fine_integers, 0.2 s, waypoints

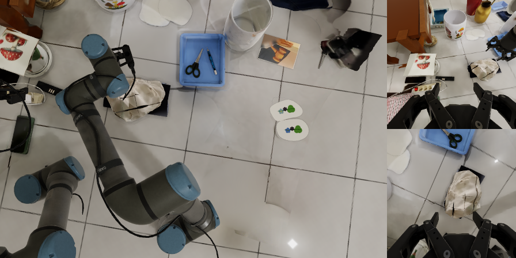R 559 116 230, 0 0 -100, -80 -60 0, 87. L 372 372 421, 47 2 -88, 1 -100 -2, 87. Camera 346 -280 1342, 9 3 -100, 32 -95 0
55881,11610,23012,28125,-13980,-40,8736,37168,37224,42147,-30300,-28,-7647,8739

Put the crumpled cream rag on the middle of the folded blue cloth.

done
